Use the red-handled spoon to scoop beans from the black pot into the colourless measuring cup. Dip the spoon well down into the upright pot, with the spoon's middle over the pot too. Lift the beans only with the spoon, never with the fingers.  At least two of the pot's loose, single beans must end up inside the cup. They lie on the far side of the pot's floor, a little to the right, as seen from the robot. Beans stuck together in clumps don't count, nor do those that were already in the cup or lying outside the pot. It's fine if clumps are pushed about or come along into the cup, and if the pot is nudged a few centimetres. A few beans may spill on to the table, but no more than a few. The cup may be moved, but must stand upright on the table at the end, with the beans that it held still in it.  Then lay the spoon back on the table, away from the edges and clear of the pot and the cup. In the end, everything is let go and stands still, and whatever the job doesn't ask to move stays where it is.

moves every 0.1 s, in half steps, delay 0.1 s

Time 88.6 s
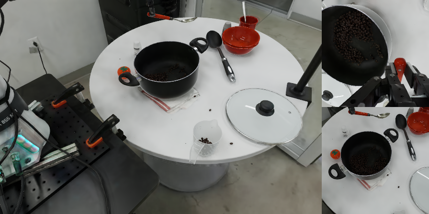C550 R487596447515596476496525597016e420472375

R516550578511502487490
R517554584511502485490
R516558594513502483490
R518550576509502487490
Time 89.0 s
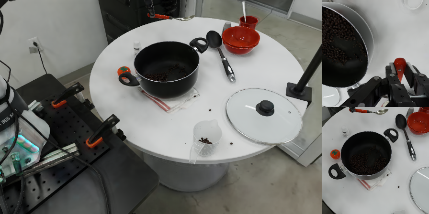C550 R487601457521596483497518598016e420476380

R518558576509502487490
R520566576509500485490
R519576582511500485490
R519564564507500487490
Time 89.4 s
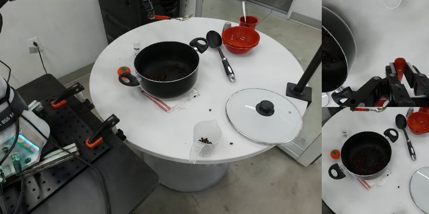C550 R486607467525596488498512599016e419482385

R519574560507500489490
R521582556505500488490
R523586556507500489490
R522600552505502488490
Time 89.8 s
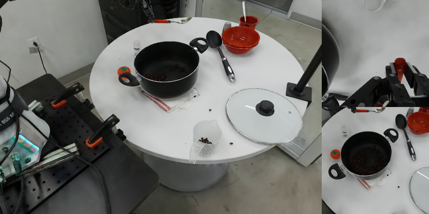C550 R486616474529595492498509600016e418490390

R522608548505502490490
R520608544503500492490
R521602540503500492490
R521592538502500494490
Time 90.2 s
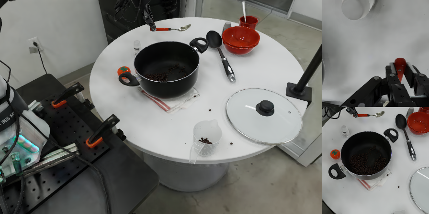C550 R486628478532595494498507600016e419500395

R519580534504500494490
R520568530
R520560526
R520552520
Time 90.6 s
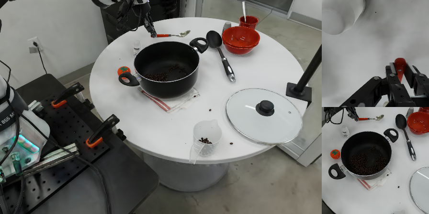C550 R486637481534594495498506600016e419508398

R519546518
R517540515
R515538515
R513538513
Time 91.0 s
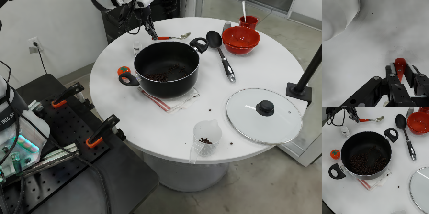C550 R487641482535594495498506600016e420512399

R511542511
R511542511
R511536511
R513530511
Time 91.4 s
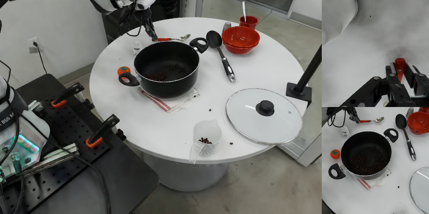C550 R487643482535594495498506600016e420514399

R513526509
R511524509
R511524509
R509522507
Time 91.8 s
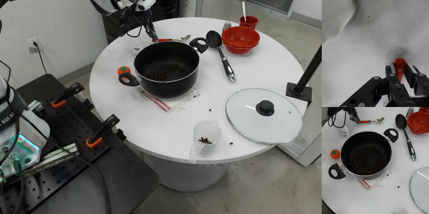C550 R488644482535594495498506600016e420516399

R507516507
R504510504
hold
hold
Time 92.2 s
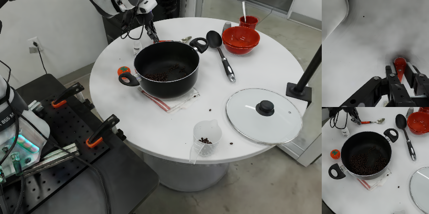C550 R489647483535594496499505600016e421519400

hold
R498498496
R498498496
R498498496
R498498496
R498498496
R498498496
R498498496
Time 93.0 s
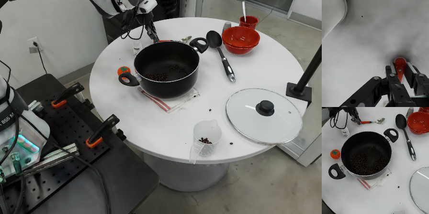C550 R489647484535594496498505600016e421519400

R498498496
R498498496
R498498496
R498498496
R498498496
R498498496
R498498496
R498498496498502500522
R498498496500502500522
R498498496500502500522
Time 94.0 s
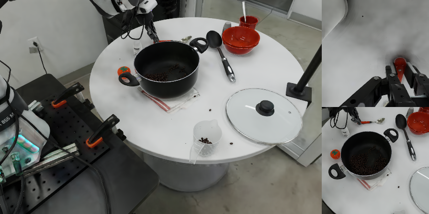C550 R489647484534594496498505600020e421519400

R500496498500500500515
R500496500500500500506
R500496502
R500496502
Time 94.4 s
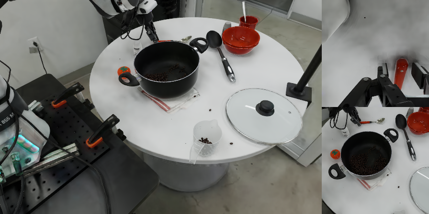C550 R489647483534594496499505600038e421519400

R502496502
R502496502
hold
hold
hold
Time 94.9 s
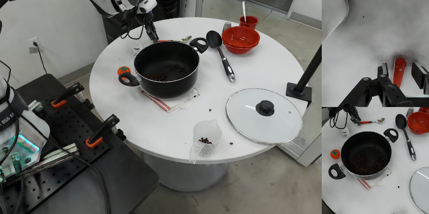C550 R489647484534594496499505600038e421518400

R494480500
R486458501
R482422501498500500540
R482392499498500500540
R485372493496500500540
R489362487496500500535
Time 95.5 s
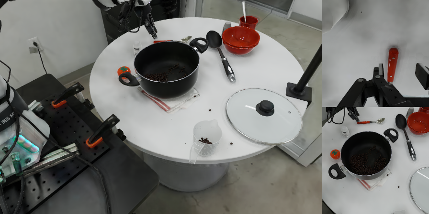C550 R487637485534594497499503600054e419511399

R493376483496500500526
R495394482496500500517
R495436482496500500508
R497468484
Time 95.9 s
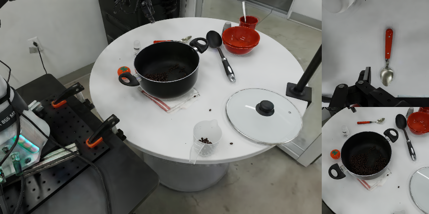C550 R486619485534594497499503600084e417499395

R499492488
R503502492
R504502496
R504498498
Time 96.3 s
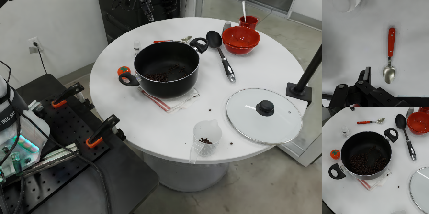C550 R485616484533594496500504600084e416496394

R506498500
R504498500
hold
hold
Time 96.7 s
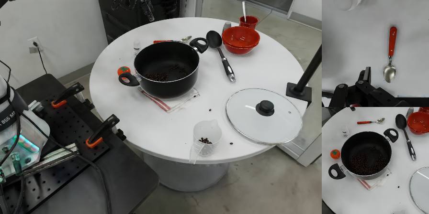C550 R486616483534594496498505600084e416496394

hold
hold
hold
hold
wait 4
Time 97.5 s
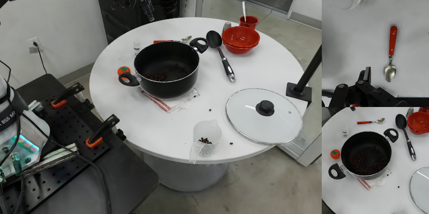C550 R486616483534594496499505600084e416496394

hold
hold
hold
hold
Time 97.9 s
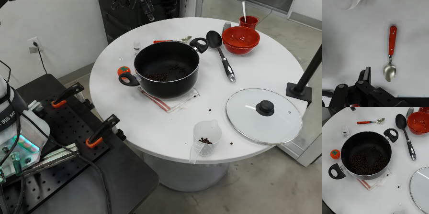C550 R486616483534594496499505600084e416496394

hold
hold
hold
hold
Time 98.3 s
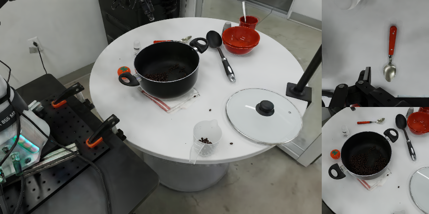C550 R486616483535594496499505600084e416496394

hold
hold
hold
hold
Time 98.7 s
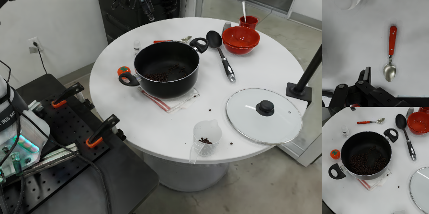C550 R486616483535594496499505600084e416496394

done
